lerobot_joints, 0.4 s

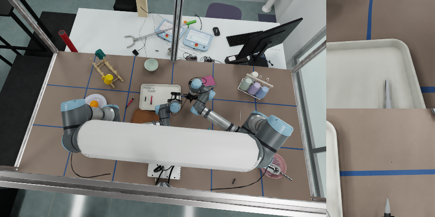R joints 41 -53 86 -86 117 59, 534 -193 86, -1 0 -100, -2 -100 0, 10. L joints -22 -147 -61 -115 -71 -73, 548 -52 25, 57 -1 -82, -2 -100 0, 9. Camera -146 8 1650, 35 2 -94, 8 -100 1
{"right_j1.pos": 41.3, "right_j2.pos": -52.9, "right_j3.pos": 85.7, "right_j4.pos": -86.2, "right_j5.pos": 117.0, "right_j6.pos": 59.4, "right_grip.pos": 11, "left_j1.pos": -22.1, "left_j2.pos": -147.1, "left_j3.pos": -61.2, "left_j4.pos": -115.1, "left_j5.pos": -71.0, "left_j6.pos": -73.4, "left_grip.pos": 10}

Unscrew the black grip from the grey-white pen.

{"right_j1.pos": 41.3, "right_j2.pos": -52.9, "right_j3.pos": 85.7, "right_j4.pos": -86.2, "right_j5.pos": 117.1, "right_j6.pos": 59.5, "right_grip.pos": 0, "left_j1.pos": -21.9, "left_j2.pos": -147.2, "left_j3.pos": -61.2, "left_j4.pos": -115.1, "left_j5.pos": -70.9, "left_j6.pos": -73.4, "left_grip.pos": 3}
